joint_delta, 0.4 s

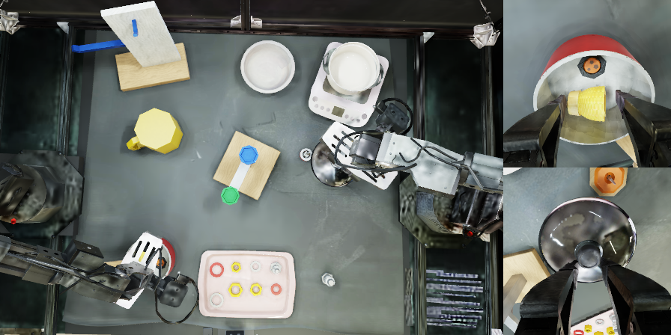R joints -18 -14 39 -1 60 112, 83 -209 119, 4 6 -100, -62 -78 -7, 21. L joints -29 5 37 1 48 -7, -142 212 30, 1 2 -100, -92 40 0, 53. Camera 3 -17 860, 9 -1 -100, 3 -100 1

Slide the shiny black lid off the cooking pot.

R620465665508401442479 L500500500500500500499
